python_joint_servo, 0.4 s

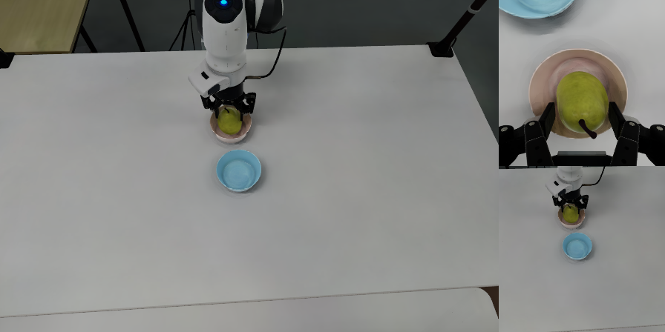R joints 8 5 -1 -126 -1 133 13, 537 58 56, 0 -1 -100, -10 -100 1, 68. Camera 1025 110 755, -43 1 -90, -2 100 2
arm.servo_j([0.135, 0.091, -0.025, -2.207, -0.023, 2.313, 0.227])
arm.gripper.move(0.068)

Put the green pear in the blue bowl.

arm.servo_j([0.135, 0.095, -0.025, -2.202, -0.023, 2.313, 0.227])
arm.gripper.move(0.028)
